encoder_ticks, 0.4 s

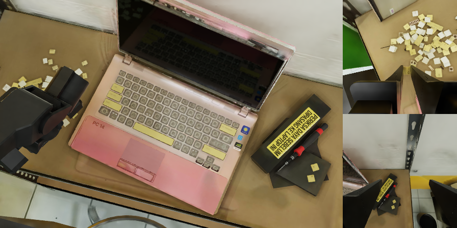R joints 0 71 73 -44 -1 0, 356 -311 263, 74 1 -67, 0 -100 -1, 85. L joints -14 89 55 -56 -24 -77, 259 318 58, 9 41 -91, 90 -43 -10, 11. Camera 127 -4 877, 27 7 -96, 25 -97 0
2043,2859,2879,1548,2038,2050,85,1888,3062,2670,1407,1770,1170,11

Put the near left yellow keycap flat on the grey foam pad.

2043,2859,2879,1548,2038,2050,85,1763,3198,2851,1459,1813,1339,9
